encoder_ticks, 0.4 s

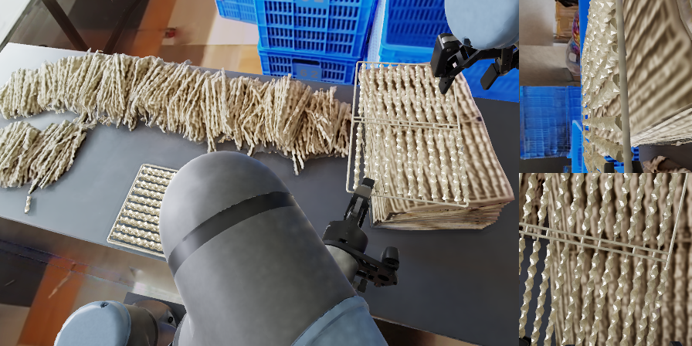R joints -62 -87 -93 -90 90 14, 478 -202 331, 0 -1 -100, 23 -97 1, 61. L joints -139 -131 -136 73 123 79, 365 -96 148, 94 -26 -20, -21 0 -98, 14. Camera 72 -6 761, 42 19 -89, 21 -97 -11
1342,1057,991,1021,3071,2211,61,468,562,498,2878,3442,2943,14

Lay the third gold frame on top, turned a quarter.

1342,1057,991,1021,3071,2211,62,429,832,500,2545,3538,2868,0
